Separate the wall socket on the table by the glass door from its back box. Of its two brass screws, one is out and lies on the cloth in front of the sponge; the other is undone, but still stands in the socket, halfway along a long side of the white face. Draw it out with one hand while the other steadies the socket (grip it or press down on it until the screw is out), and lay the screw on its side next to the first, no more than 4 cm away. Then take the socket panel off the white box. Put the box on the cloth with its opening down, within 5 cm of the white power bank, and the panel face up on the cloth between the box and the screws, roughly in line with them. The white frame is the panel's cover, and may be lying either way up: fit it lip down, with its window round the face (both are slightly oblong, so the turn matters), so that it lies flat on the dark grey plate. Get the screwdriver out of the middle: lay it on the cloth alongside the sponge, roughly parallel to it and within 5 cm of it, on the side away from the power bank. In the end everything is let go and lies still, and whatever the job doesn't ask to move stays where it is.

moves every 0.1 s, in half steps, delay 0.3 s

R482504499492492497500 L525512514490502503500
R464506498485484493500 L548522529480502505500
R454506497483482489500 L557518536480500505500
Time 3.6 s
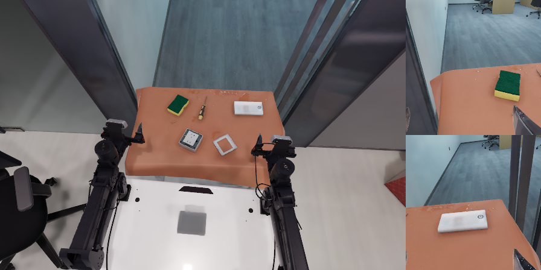C563 R575697356504514599599510494085 L432696369516517597599497484084

R456504495483482489500 L553506541484498505500
R458506495481484489500 L557508540482500503500
R458504497481482489500 L561510540482500503500
R456506497481482489500 L561514540480500503500
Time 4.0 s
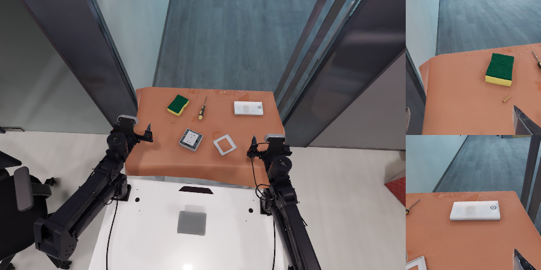C563 R567700356493525597600505506085 L442703374518534592598500481084

R456504497481482489500 L561516540478500503500
R456504497483482489500 L561518540478500503500
R456504497483482489500 L561524536476500504500
R456504497483482489500 L558528534474500506500
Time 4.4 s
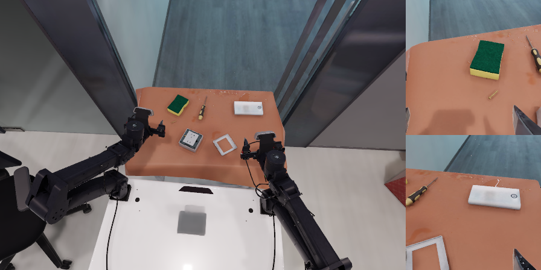C563 R559701355484536592599501517085 L453706380518547587598501479084

R456504497483482489500 L558528534474502506500
R456504497483482489500 L558528534474502506500
R456504497481482489500 L562528532474502506500
R454504495481482491500 L562528530474502506500
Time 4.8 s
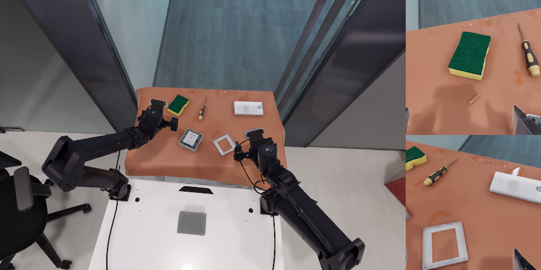C563 R549703354474550583595497531085 L466712388517562577597502477084

R452506495481480491500 L560530528472502506500
R451506493481480491500 L560532528470504506500
R453504493481480491500 L560530528470504506500
R453504493481478491500 L560530526472504506500
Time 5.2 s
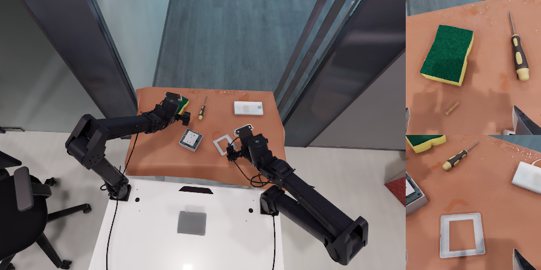C563 R541704353469561573591496541085 L476716395515572567597502476084

R453506493481478491500 L560530524472502508500
R455506493483480491500 L553528520472502508500
R470502496489486493500 L533520510480502505500
R476500496492488495500 L524516506482502505500
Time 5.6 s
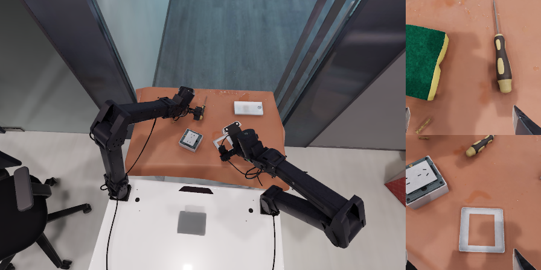C563 R532706353465571560585497553085 L489722402514583554596501473084

R478500495492490495500 L527512510484502505500
R478502495490490497500 L527512510486502503500
R482502495492490497500 L520512505488500503500
R486500495494492496500 L516508503490500503500
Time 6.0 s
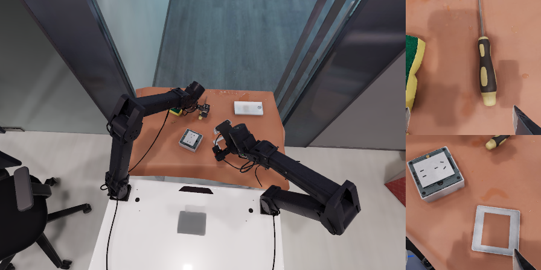C563 R526707352463578550579498561085 L497726407512590542596501472084

R488498497496494496500 L514506501490500503500
R490498497496494498500 L512504499492502503500
R490500497496494498500 L510504499492502503500
R490498497496494498500 L512504501492500503500
